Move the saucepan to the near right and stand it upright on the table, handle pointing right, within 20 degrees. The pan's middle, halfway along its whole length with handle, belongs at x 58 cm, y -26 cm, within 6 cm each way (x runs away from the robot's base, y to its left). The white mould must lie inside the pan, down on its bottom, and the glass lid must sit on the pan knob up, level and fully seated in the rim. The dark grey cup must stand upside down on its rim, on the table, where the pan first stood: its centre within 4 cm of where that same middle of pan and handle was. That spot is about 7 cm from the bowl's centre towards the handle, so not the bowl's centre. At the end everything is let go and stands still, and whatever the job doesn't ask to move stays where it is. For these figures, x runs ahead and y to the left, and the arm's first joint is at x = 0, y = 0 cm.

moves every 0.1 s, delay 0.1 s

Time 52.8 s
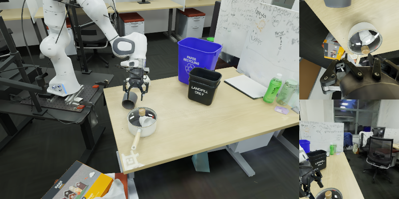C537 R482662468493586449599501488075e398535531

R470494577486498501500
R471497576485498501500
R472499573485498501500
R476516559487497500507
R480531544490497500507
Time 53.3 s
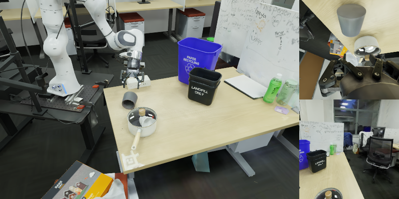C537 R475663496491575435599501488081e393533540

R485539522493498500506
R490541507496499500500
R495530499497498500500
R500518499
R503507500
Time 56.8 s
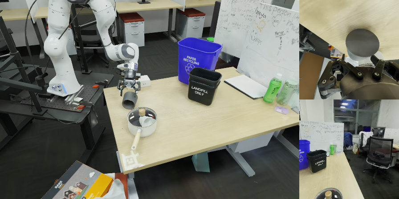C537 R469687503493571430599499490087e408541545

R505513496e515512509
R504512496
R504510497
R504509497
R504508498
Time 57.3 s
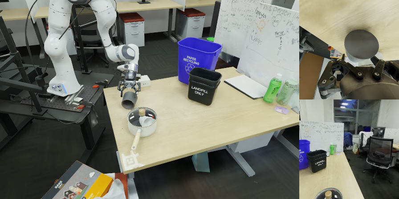C537 R469688503493571430599499490087e409542546

R504506499
R503503500
R502500501
hold
hold
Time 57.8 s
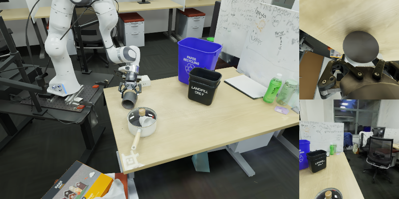C537 R470690502493570429599500489087e412544547

hold
hold
R500500501500500501489
R500500501500500501489
R499500501500500501489
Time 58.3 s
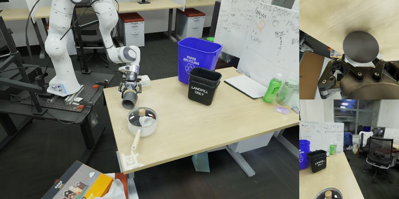C537 R470690502492570429599500489087e412544547

R499500500
R499500500
R499500500
R499500500
hold
hold
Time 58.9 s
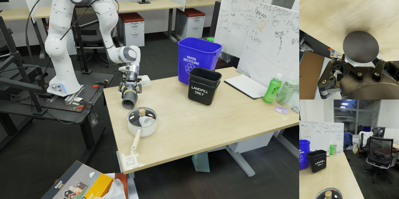C537 R470690502492570430599500489087e412544547

R499488500
R499477500
R503464500502502498490
R508452498504504495490
R516456496508508490490
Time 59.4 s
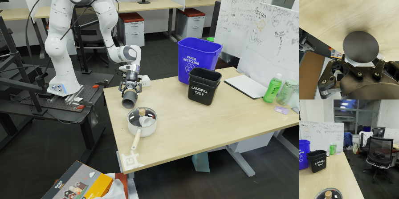C537 R471688503491571431599501488087e411543547

R521466493511511486490
R524478491514513484490
R527489490516513483490
R529493490516513482490
R530494490516514482490
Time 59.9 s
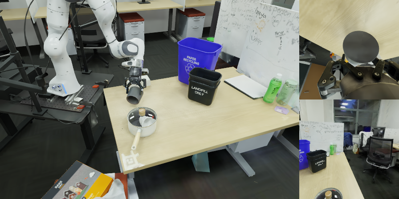C537 R479682503493582443596489473087e406539542

R531495491515514482490
R532496492515514482490
R533497492515514482490
R533498492515514482490
R533499492515514482490
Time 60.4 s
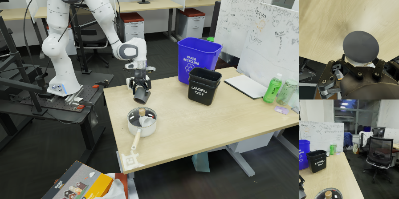C537 R490683502503592462585478452087e407540537

R534499493515514482490
R534499493516513482490
R535499493516513482490
R535498493515514482490
R535497492515514482490
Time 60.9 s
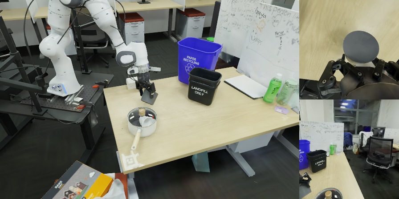C537 R501685501517596480569474433087e410542531

R535497493515514482490
R536497493515514482490
R536497492515514482490
R536497491515514482490
R536497491515514481490
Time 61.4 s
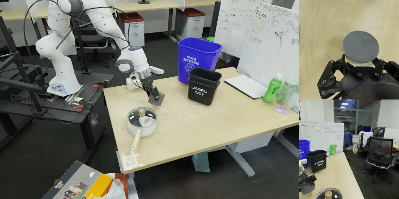C537 R512687500534594495551477417087e413547519

R537497491515515481490
R537497491515515481490
R538497492515515481490
R538498493516515481490
R538499493516516482490
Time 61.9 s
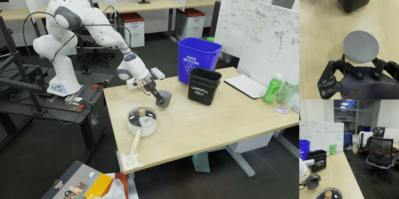C537 R523688498552585505532486406087e414557502

R532506494513513485490
R525511495510510489490
R519513497507507491490
R516509499505505493490
R513505499503503494490
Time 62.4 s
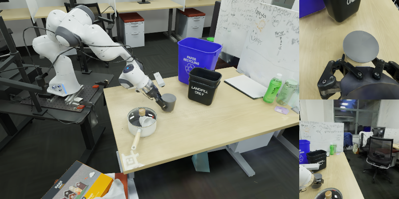C537 R530694497563578508518496402087e415570490

R510501499501502495490
R508499499500501496490
R507498499500501496490
R505500500
R504503501
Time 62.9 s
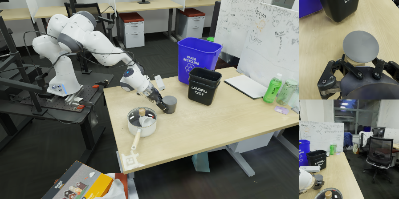C537 R532698497565576508516497401087e417575488

R503503501
R502503501
R501502502
R500502502
R500502502
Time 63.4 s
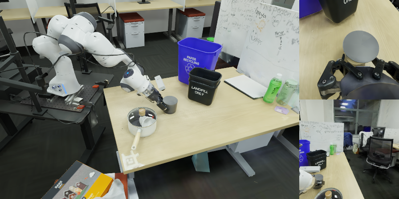C537 R533698496566575508516496401087e417577487

R500502502
R499502501
R498502500
R498502500
R498502500
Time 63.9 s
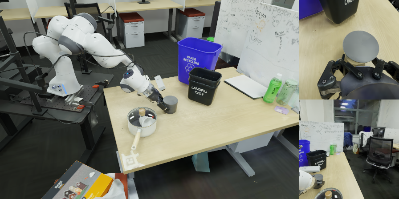C537 R533698497567574508516497401087e418577487

R498502500
R498502500
R498502500
R498502500
R498502500500500501514
R498502500
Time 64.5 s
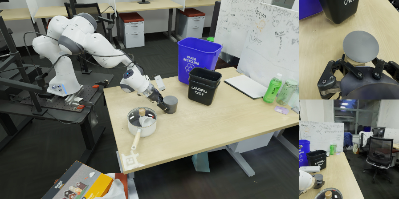C537 R533698497567574508516497401087e418577487

R498502500
hold
R502495500
R505490500
R505489499
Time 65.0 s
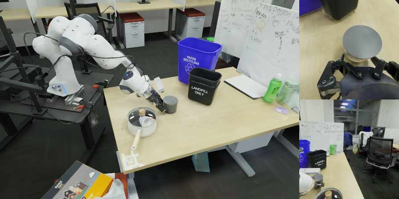C537 R532701497566575509515498401089e418578487

R504489499
R503491500
R501494500
R494496500
R486498499
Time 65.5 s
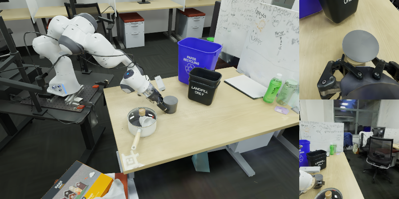C537 R533698497567574508516497401089e418577487

R479497499
R472495498
R469479498
R467464498
R467449499
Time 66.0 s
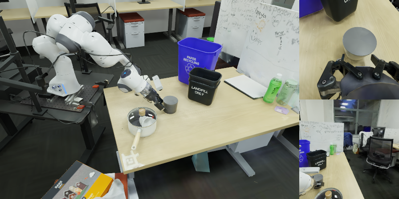C537 R529696496566574508516497401089e414574486

R466441499
R468447500
R470457502
R476474502500499503500
R482488503
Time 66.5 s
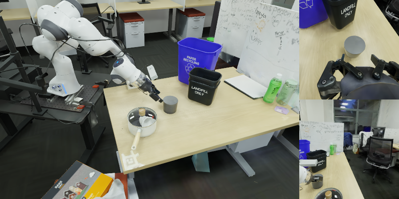C537 R522678494568573508516496401089e403560487

R487496503
R491500503
R494500502
R495499501
R496499500
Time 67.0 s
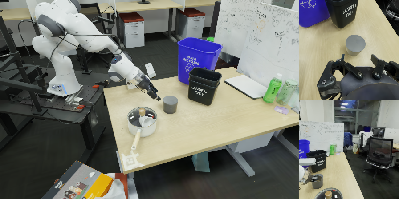C537 R519676495567574508516496401089e401557489

R497498499
R499499500
R500499500
hold
hold
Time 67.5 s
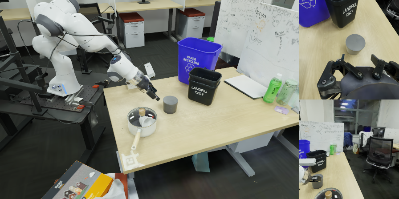C537 R518676495566574508516497401089e400556488

hold
hold
hold
hold
hold
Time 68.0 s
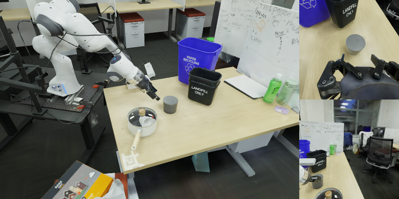C537 R518676495566574508516497401089e400556488

hold
hold
hold
hold
hold
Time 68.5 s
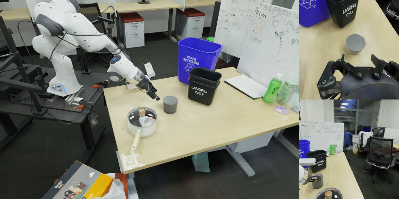C537 R518676495566574508516497401089e400556488

done
